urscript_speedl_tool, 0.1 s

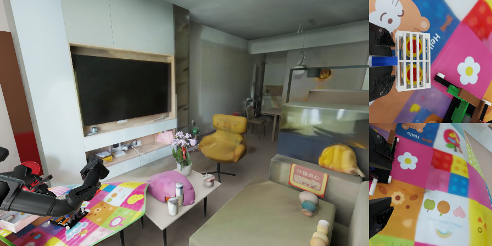R -687 782 1136, -20 86 47, 95 29 -12, 46. L -1076 963 1205, 50 86 10, 24 -2 -97, 14. Camera 1021, 0 24 97, 100 0 0

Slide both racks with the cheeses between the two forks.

speedl(in_tool([0.000, 0.000, 0.000, 0.00, 0.00, 0.00]), a=5) # right
rq_move(112) # right
speedl(in_tool([0.037, 0.059, 0.014, -0.43, 0.07, 0.59]), a=5) # left
rq_move(255) # left
